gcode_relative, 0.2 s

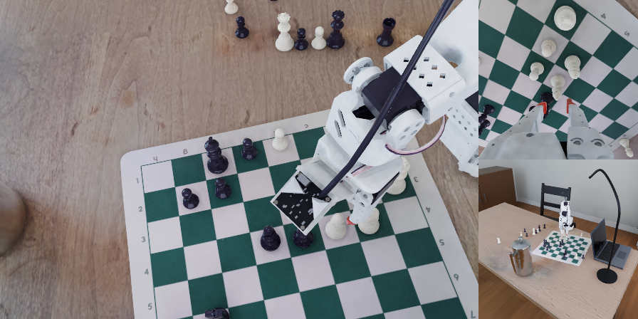R 160 96 70, 14 9 -99, -69 72 -3, 22. Camera 212 268 511, 10 -46 -88, -99 -2 -11

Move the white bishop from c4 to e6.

G91 G1 X0.2 Y0.4 Z-15.3 A-0.2 B0.3 C0.2 S23.2
